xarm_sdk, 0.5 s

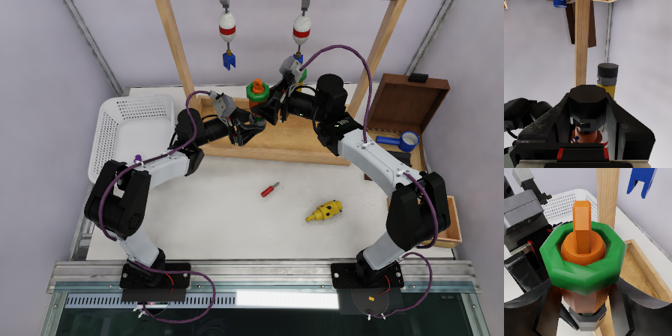R 380 4 322, 39 92 0, 92 -39 -1, 44. L 379 9 237, 37 -93 8, 93 37 -1, 46. Camera -180 3 948, 50 2 -87, 0 -100 -2
right.set_servo_cartesian([379.9, 3.9, 321.6, -85.8, -89.3, -27.0])
right.set_gripper_position(422)
left.set_servo_cartesian([379.1, 9.3, 237.5, -4.9, 85.5, -73.2])
left.set_gripper_position(440)

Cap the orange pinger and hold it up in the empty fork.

right.set_servo_cartesian([379.9, 3.9, 321.5, -87.2, -89.3, -25.6])
right.set_gripper_position(284)
left.set_servo_cartesian([376.5, 8.9, 266.4, -12.2, 85.4, -80.5])
left.set_gripper_position(308)
